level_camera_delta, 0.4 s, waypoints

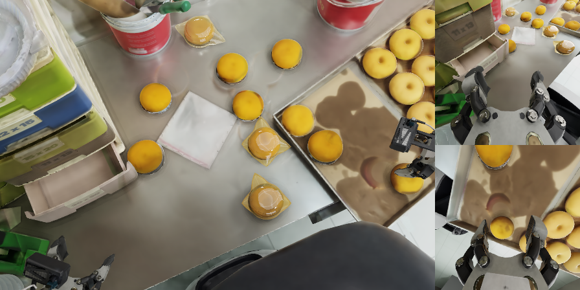R 442 913 241, -37 91 17, 45 1 90, 85. L -259 823 26, 27 40 88, 95 1 -30, 91. Camera 1001, 0 96 28, 100 0 0

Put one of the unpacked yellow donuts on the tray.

R403500624502514501501 L500500500500500500501
